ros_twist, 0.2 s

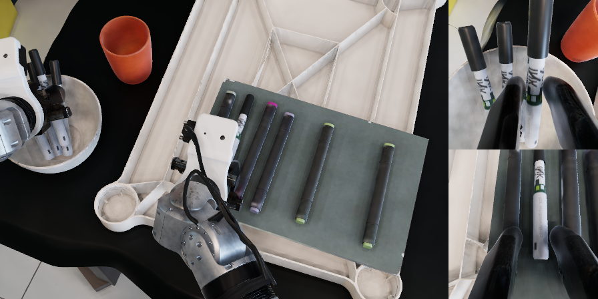R 334 123 70, 69 19 -70, 26 -97 -1, 22. L 287 369 89, 63 32 -71, 61 -76 20, 13. Camera 92 -40 733, 36 23 -90, 54 -84 0

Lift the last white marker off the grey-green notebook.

right_twist: {linear: {x: 0.000, y: 0.001, z: -0.013}, angular: {x: 0.00, y: 0.00, z: 0.00}}
right_gripper: {position: 0.022}
left_twist: {linear: {x: 0.000, y: -0.001, z: -0.011}, angular: {x: 0.00, y: 0.00, z: 0.00}}
left_gripper: {position: 0.000}
